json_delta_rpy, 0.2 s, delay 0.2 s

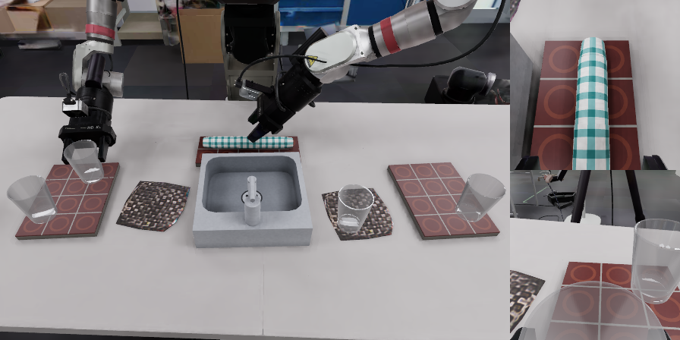R 238 -373 77, 96 12 -26, 13 -99 1, 66. L 119 16 78, 2 -67 -74, -100 -3 0, 63. Camera 811 32 600, -72 -1 -69, -2 100 0

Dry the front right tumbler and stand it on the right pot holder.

{"right": {"grip": 0.29}, "left": {"position": {"x": 1.2, "y": -3.6, "z": -7.1}, "rotation": {"roll": 7.4, "pitch": -0.1, "yaw": -0.1}, "grip": 0.70}}
